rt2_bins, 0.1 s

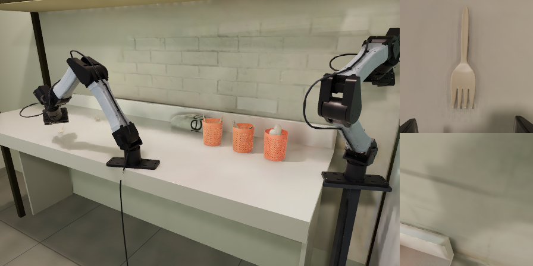R 193 -447 306, 85 -1 -53, -2 -100 -1, 98. L 252 890 77, 68 43 -59, 54 -84 0, 57. Camera -943 -29 478, 93 16 -33, 17 -99 -1

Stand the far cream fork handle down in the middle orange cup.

0 128 128 128 128 128 128 0 128 128 128 128 128 128 105
